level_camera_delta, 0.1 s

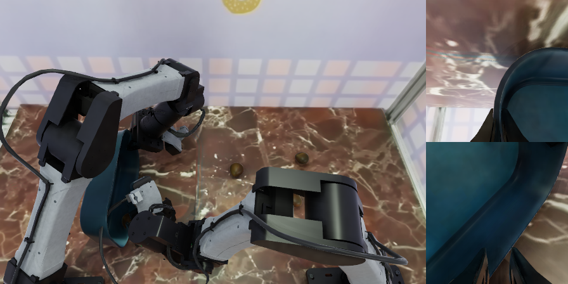R -162 664 260, -62 44 65, 76 16 63, 20. L -184 634 402, -64 76 -8, 13 1 -99, 5. Camera 697, 2 84 55, 100 -3 0

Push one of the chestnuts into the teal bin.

R548495500497491494500 L505501498500497496495
